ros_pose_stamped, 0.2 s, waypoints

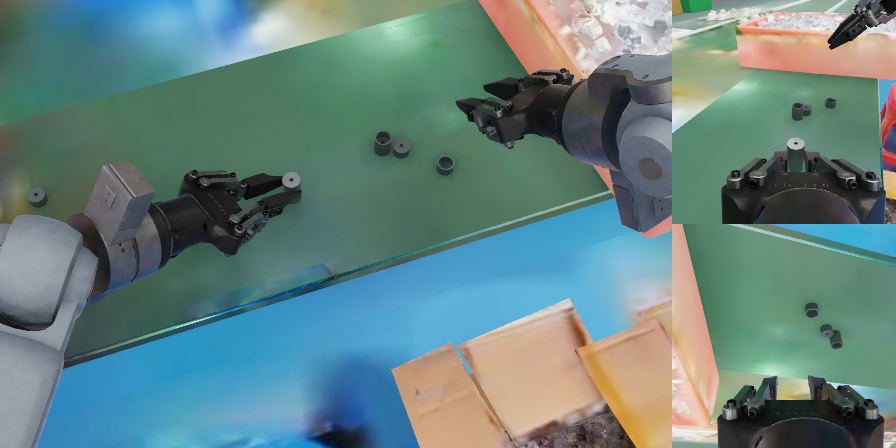R 610 -323 111, 71 18 -68, -25 97 0, 33. L 611 -119 37, 29 -83 -47, -94 -33 0, 18. Camera 118 -4 911, 44 -15 -88, -32 -95 0
right_pose: {position: {x: 0.6102, y: -0.3234, z: 0.1106}, orientation: {x: -0.116, y: 0.909, z: 0.051, w: 0.396}}
right_gripper: {position: 0.0331}
left_pose: {position: {x: 0.6111, y: -0.1188, z: 0.0370}, orientation: {x: 0.700, y: -0.496, z: 0.419, w: 0.298}}
left_gripper: {position: 0.0184}

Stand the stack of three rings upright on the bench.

right_pose: {position: {x: 0.6098, y: -0.3236, z: 0.1111}, orientation: {x: -0.120, y: 0.910, z: 0.053, w: 0.394}}
right_gripper: {position: 0.0332}
left_pose: {position: {x: 0.6110, y: -0.1197, z: 0.0315}, orientation: {x: 0.700, y: -0.496, z: 0.418, w: 0.298}}
left_gripper: {position: 0.0114}
